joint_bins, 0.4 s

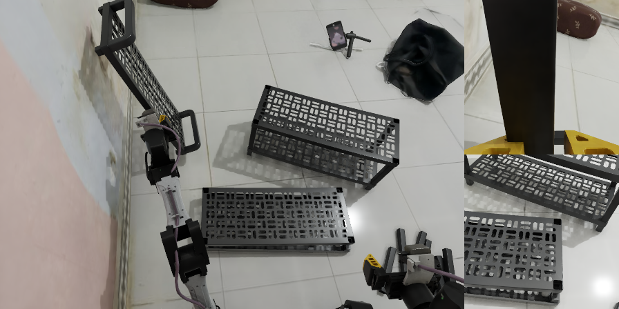R joints -11 36 87 -80 -7 -12, 123 -221 399, 88 -3 -48, 3 -99 12, 94. L joints 18 120 102 11 10 -15, 619 392 306, 98 14 -13, 17 -95 28, 18. Camera -13 204 1100, 52 -6 -85, -4 -100 5

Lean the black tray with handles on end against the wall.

124 128 128 127 124 126 255 134 157 160 116 133 149 0
